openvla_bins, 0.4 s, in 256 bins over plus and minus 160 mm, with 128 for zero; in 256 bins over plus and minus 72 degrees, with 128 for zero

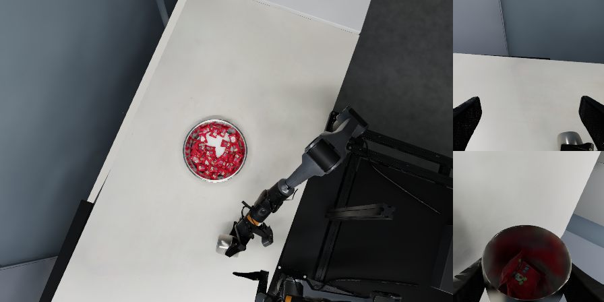R 14 321 1353, -57 73 38, -7 41 -91, 69. L 20 385 1074, -91 -15 40, 23 -96 18, 100. Camera 1463, 0 -17 -98

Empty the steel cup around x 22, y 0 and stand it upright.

133 138 126 141 107 111 150 128 128 128 128 128 128 255
